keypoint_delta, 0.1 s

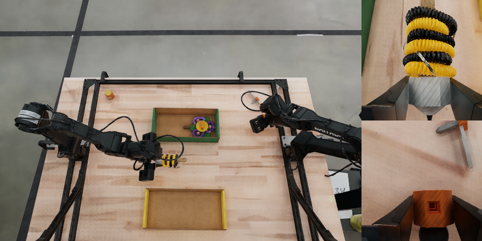R 356 1006 458, -20 88 43, 91 1 41, 36. L -95 976 260, 62 79 -1, -2 0 -100, 36. Camera 1047, -1 91 41, 100 1 0

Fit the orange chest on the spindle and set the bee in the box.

R500481500532500514467500485 L500500500500500536499500464
